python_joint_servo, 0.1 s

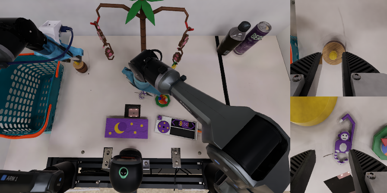R joints 39 118 -91 -1 61 74, 333 -7 45, 11 6 -99, -52 -85 -11, 52. L joints -2 109 -87 0 55 0, 443 284 94, 29 0 -96, -1 -100 0, 29. Camera 140 -27 583, 28 1 -96, 1 -100 -1
right.servo_j([0.689, 2.051, -1.582, -0.026, 1.058, 1.294])
right.gripper.move(0.052)
left.servo_j([-0.030, 1.911, -1.514, -0.001, 0.969, -0.002])
left.gripper.move(0.029)

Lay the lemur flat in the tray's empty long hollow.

right.servo_j([0.651, 2.112, -1.666, 0.004, 1.200, 1.348])
left.gripper.move(0.030)
